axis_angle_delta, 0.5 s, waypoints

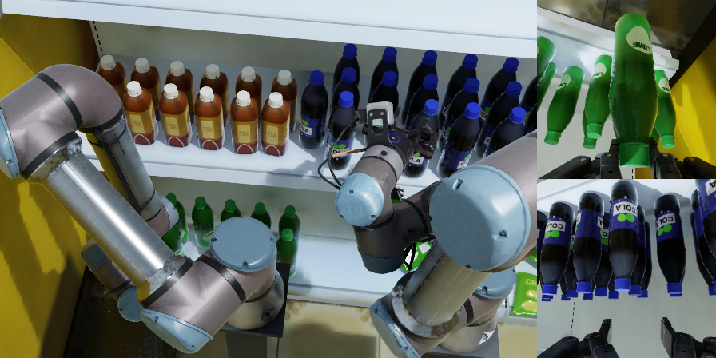R 300 -83 782, 89 -34 -29, 36 93 0, 54. L 198 517 296, 74 24 -63, -32 95 -1, 32. Camera -579 100 1792, 57 6 -82, 11 -99 0

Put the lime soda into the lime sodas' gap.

right position: 0.0 0.0 0.0; rotation: 0.78 -0.60 -0.20 0.1; gripper: 5.4
left position: 8.2 -9.8 -5.7; rotation: 0.06 -0.33 -0.94 20.2; gripper: 0.0
